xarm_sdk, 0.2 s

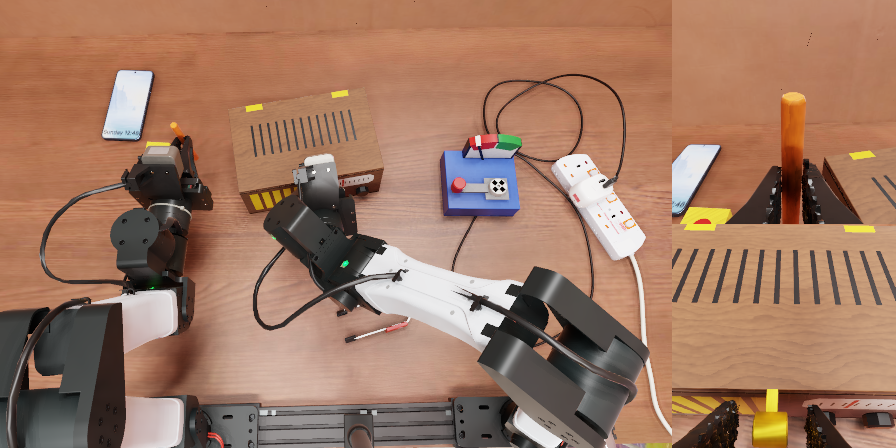R 358 56 100, 81 12 -58, 16 -99 1, 36. L 405 249 175, 100 -5 -3, -5 -100 0, 9. Camera 65 30 792, 32 -1 -95, -3 -100 0
right.set_servo_cartesian([357.9, 56.2, 100.4, 179.3, -54.6, 9.6])
right.set_gripper_position(314)
left.set_servo_cartesian([404.6, 248.5, 175.0, -177.8, -88.2, -5.1])
left.set_gripper_position(82)

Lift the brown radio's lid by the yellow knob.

right.set_servo_cartesian([357.6, 56.3, 100.3, 179.3, -54.6, 9.7])
left.set_servo_cartesian([406.7, 248.7, 181.3, -155.3, -89.2, -27.7])
left.set_gripper_position(42)
